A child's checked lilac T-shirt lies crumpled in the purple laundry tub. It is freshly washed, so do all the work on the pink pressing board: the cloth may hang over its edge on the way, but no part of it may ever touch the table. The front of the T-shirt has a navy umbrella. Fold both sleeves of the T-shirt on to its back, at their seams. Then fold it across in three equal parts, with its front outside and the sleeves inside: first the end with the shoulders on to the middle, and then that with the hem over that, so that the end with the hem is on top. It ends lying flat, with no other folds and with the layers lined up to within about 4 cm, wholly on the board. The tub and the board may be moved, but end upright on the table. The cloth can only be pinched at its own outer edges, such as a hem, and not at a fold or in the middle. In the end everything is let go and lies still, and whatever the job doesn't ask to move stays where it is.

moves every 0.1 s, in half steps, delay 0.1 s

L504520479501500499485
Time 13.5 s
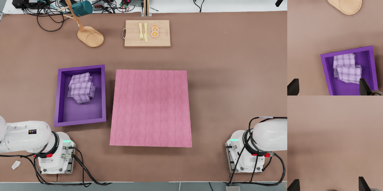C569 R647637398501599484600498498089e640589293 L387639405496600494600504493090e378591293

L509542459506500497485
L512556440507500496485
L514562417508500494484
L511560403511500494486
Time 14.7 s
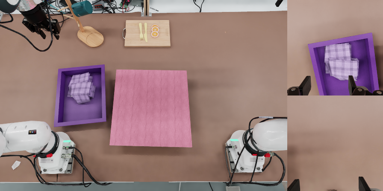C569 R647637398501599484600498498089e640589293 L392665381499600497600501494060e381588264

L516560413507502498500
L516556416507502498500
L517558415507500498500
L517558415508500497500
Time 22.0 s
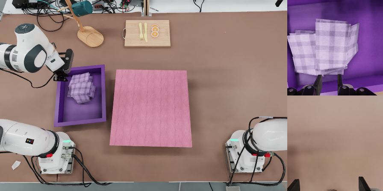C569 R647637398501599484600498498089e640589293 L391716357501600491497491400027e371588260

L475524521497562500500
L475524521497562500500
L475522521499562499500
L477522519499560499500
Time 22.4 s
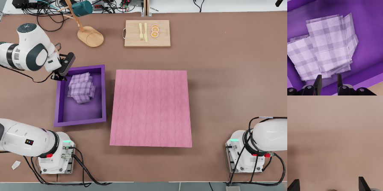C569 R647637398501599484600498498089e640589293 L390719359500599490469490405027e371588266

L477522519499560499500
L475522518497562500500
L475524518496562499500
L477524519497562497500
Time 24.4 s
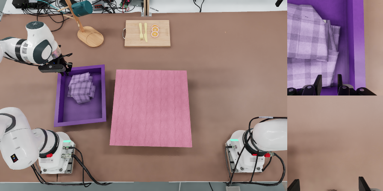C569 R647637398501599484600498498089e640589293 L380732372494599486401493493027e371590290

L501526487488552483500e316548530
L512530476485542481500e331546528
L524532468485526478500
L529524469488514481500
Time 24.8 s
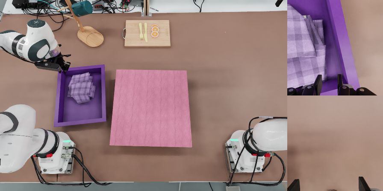C569 R647637398501599484600498498089e640589293 L377733374490599487401492512027e360592292

L519514477491510486500
L514510480494508492500
L509508484496508493500
L512508487496506493500
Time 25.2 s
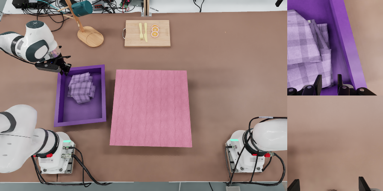C569 R647637398501599484600498498089e640589293 L378734372494599484401496515027e353594293

L514508488497504492500
L512506493497502492500
L508504494500502494500
L503502497
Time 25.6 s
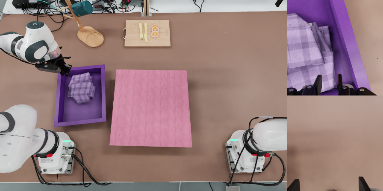C569 R647637398501599484600498498089e640589293 L379735371496598483401499517027e349596294

hold
L496500499
L493500499
L493500499
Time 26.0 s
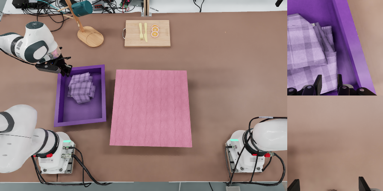C569 R647637398501599484600498498089e640589293 L380736371498598482401501517027e347596294

L494500500
L496498502
L496498502
L497498503
L496500502
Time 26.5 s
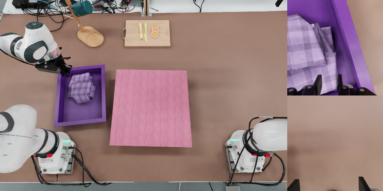C569 R647637398501599484600498498089e640589293 L380735370498598483402501517027e347596293

L496502502
L496502502
L493500502
L493500502
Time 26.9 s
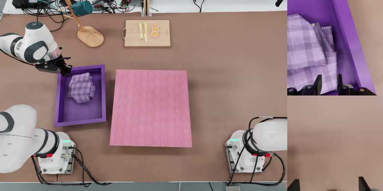C569 R647637398501599484600498498089e640589293 L380735370498599483402501517027e347596293

L494500500
hold
hold
hold
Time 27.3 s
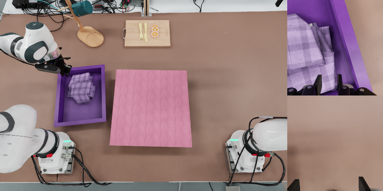C569 R647637398501599484600498498089e640589293 L379735371497599483402500517027e348596293

hold
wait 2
L506530503506496500500
L506552503511494502500
L506568500514494505500e481520537
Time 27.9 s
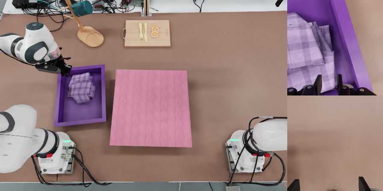C569 R647637398501599484600498498089e640589293 L380737371497599485401500517027e349596294

L503554497510494507500e470522529
L507546498507494504500
L514542502504494498500
L516544504501494496500e440540534
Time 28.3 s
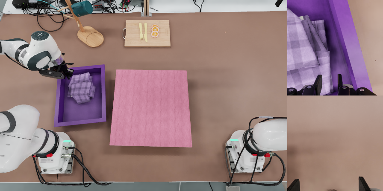C569 R647637398501599484600498498089e640589293 L378744371492599492402493516027e349597297

L518540498500496494500e435542532
L523538499498496490500
L523536499497494489500
L520536499497494489500
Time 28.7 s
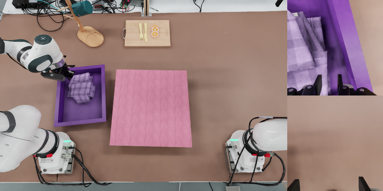C569 R647637398501599484600498498089e640589293 L377748371490599494402491516027e347599300

L519534504495494490500
L520534505497496492500
L520530508497496492500
L520524508498496493500e450538524
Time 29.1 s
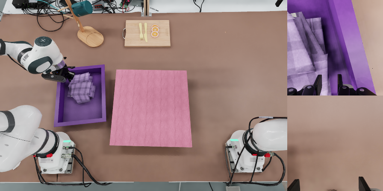C569 R647637398501599484600498498089e640589293 L377751370491599493402492516027e344601301

L519520506498496493500e453536521
L519518506498496493500
L514516505496494493500
L513514504496494493500
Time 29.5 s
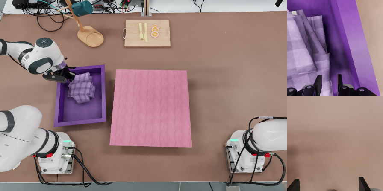C569 R647637398501599484600498498089e640589293 L378752371491599494402492516027e342602303

L513514504496496493500
L514512500497498494500
L516510498497498494500
L513506495
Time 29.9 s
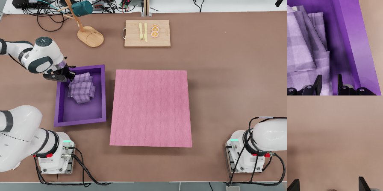C569 R647637398501599484600498498089e640589293 L378753371493600493401495514027e339604304

L507502498
hold
L497496500
L494496500
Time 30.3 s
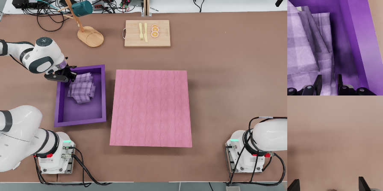C569 R647637398501599484600498498089e640589293 L380754371496600491401497513027e336606305

L493496499
L493496499
L493496499
L493496499
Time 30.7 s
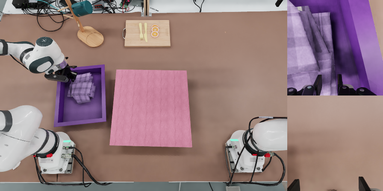C569 R647637398501599484600498498089e640589293 L380754371496600492401497513027e336606305

L493496499
L493496499
L493496499
L493496499
L496498499
hold
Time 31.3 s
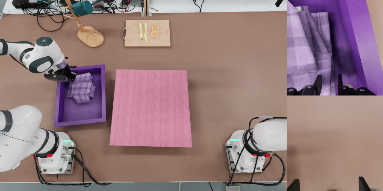C569 R647637398501599484600498498089e640589293 L380754371495600492401496513027e337606305

L501500496
L504500496
L504500496
L506500497
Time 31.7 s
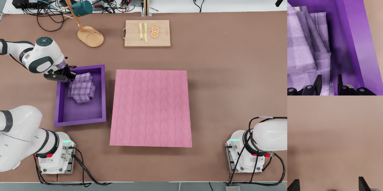C569 R647637398501599484600498498089e640589293 L379754371494599492401495514027e338605304

hold
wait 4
L503502500
L504504501
L504504501500500500473
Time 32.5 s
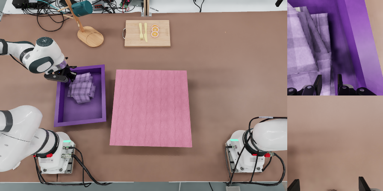C569 R647637398501599484600498498089e640589293 L379754371494599492401495514027e338605304

L504504501500500500473
L504504501500500500473
L503504500500500500489
L501504501500500500489
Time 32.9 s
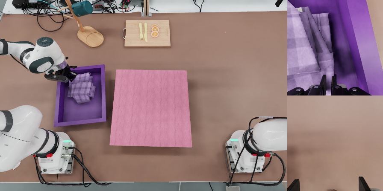C569 R647637398501599484600498498089e640589293 L380754371494599492401495513012e338605305

L501504501500502500489
L499504501
hold
L497502503
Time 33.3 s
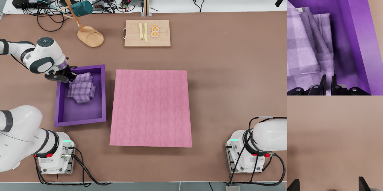C569 R647637398501599484600498498089e640589293 L380754371494599492401495514012e338605305

L499500504
L499500504
hold
hold
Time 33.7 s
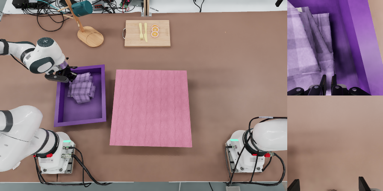C569 R647637398501599484600498498089e640589293 L380754371494599492401495514012e338606305

hold
hold
hold
hold
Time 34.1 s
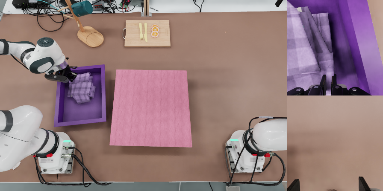C569 R647637398501599484600498498089e640589293 L380754371494599492401495514012e338606305

hold
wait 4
R480500492504494501500 L503470497
R459498486509488503500 L504440496
R440498479514482502500 L504412493
